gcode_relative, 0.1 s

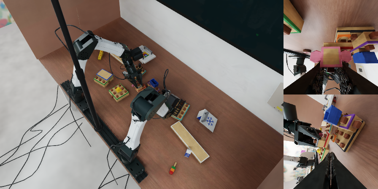R 334 -49 69, 15 93 -34, 31 -37 -88, 0. L 328 54 91, -5 -70 -71, 100 -9 2, 31. Camera -168 -549 1070, 38 44 -81, 76 -65 0

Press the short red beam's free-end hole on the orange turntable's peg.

T2 G91 G1 X0.1 Y0.2 Z-0.4 A0.0 B0.0 C0.0 S0.0
